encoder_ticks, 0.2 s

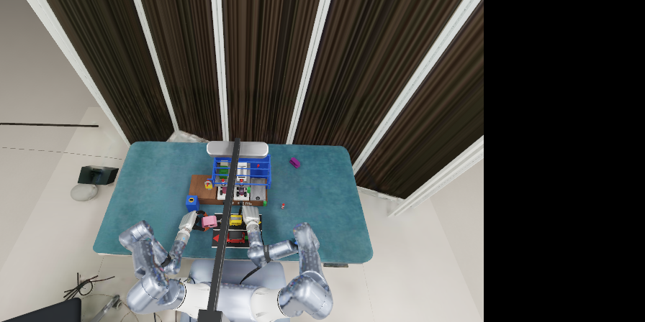R joints 63 -113 20 -91 -17 82 -44, 385 -2 44, -2 70 -71, 100 4 0, 54, tips -25 90 117, -39 133 135, -34 77 77, -48 82 64, -65 80 58. L joints -51 -97 15 -99 34 91 -11, 364 165 42, 17 -79 -58, 98 21 0, 53, tips -4 91 125, 11 133 148, 13 82 72, 32 78 72, 49 80 66. Camera -93 -35 1273, 56 3 -82, 5 -100 0
2769,761,2280,1009,1856,2979,1550,54,-25,90,117,-39,133,135,-34,77,77,-48,82,64,-65,80,58,1464,943,2216,917,2437,3084,1927,53,-4,91,125,11,133,148,13,82,72,32,78,72,49,80,66

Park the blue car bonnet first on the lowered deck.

2761,824,2267,910,1858,3033,1510,62,-25,90,117,-39,134,135,-34,77,77,-48,82,64,-65,80,58,1466,984,2227,876,2451,3097,1924,61,-4,92,125,11,132,148,13,82,72,32,78,72,49,80,66
